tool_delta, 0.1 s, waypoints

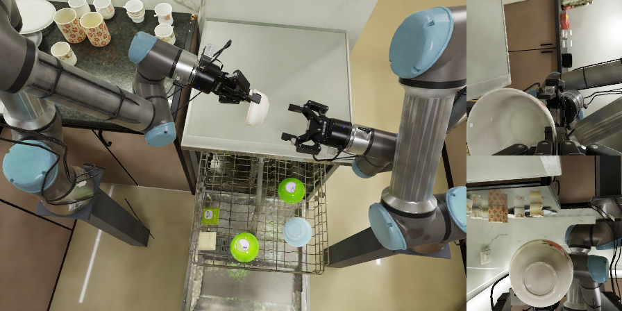R 152 715 425, -96 0 27, -27 0 -96, 87. L 70 672 462, 91 34 -23, 32 -94 -10, 6. Camera 940, 2 91 41, 100 -2 0

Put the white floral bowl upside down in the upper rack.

R501498499500501500501 L487508505497498499495
